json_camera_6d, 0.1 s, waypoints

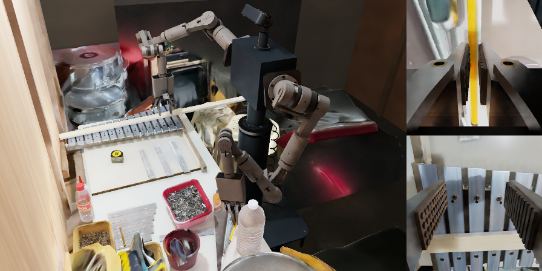R -189 -116 1836, 0 82 57, -94 20 -27, 49. L 124 317 1383, 16 89 42, 92 2 -39, 7. Camera 1103, 0 -83 -56
{"right": {"position": [-0.189, -0.116, 1.836], "rotation": [0.337, 0.539, -0.772, -0.942, 0.196, -0.274], "gripper": 0.049}, "left": {"position": [0.124, 0.317, 1.383], "rotation": [0.359, -0.454, 0.816, 0.919, 0.021, -0.393], "gripper": 0.007}}

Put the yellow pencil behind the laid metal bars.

{"right": {"position": [-0.187, -0.114, 1.834], "rotation": [0.333, 0.536, -0.776, -0.943, 0.192, -0.272], "gripper": 0.050}, "left": {"position": [0.117, 0.312, 1.382], "rotation": [0.430, -0.443, 0.787, 0.891, 0.067, -0.449], "gripper": 0.000}}
